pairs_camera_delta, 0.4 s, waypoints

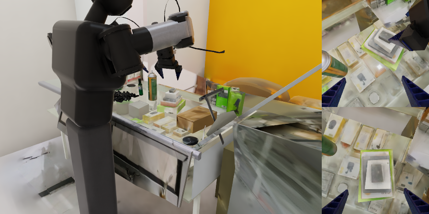R 55 -169 1324, 20 64 74, 91 15 -38, 89. L -85 -221 1348, 69 61 38, 19 36 -92, 90. Camera 523, 0 -93 -36

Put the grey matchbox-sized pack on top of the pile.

done
